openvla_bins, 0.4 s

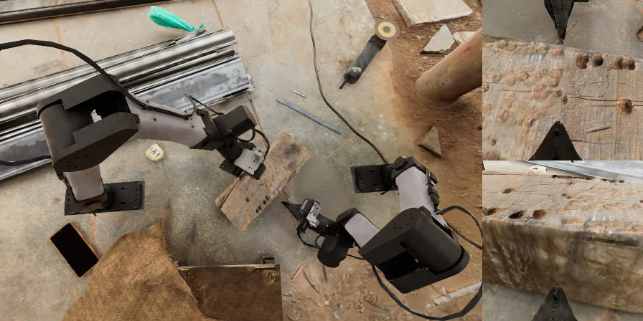R 139 137 752, -82 -44 36, 53 -82 22, 0. L 34 41 706, 55 61 57, -59 77 -26, 0. Camera 828, 4 -24 -97

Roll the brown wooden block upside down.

128 128 128 128 129 128 0 128 128 128 127 128 128 0
